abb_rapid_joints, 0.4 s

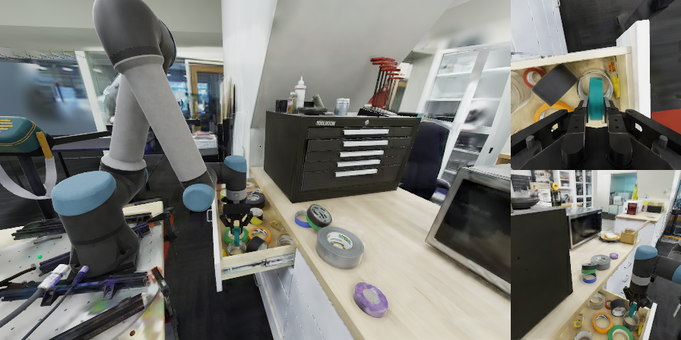R joints -199 -69 141 -162 -90 91, 395 6 -17, -1 0 -100, -94 34 1, 19. Camera 194 -533 462, 43 83 -36, 89 -45 2
MoveAbsJ [-199.0,-69.1,141.0,-161.6,-90.0,91.0], vmax, fine, tool0;
g_MoveTo 19.1;

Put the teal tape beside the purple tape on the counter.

MoveAbsJ [-203.6,-85.9,135.7,-139.6,-90.0,86.4], vmax, fine, tool0;
g_MoveTo 0.1;
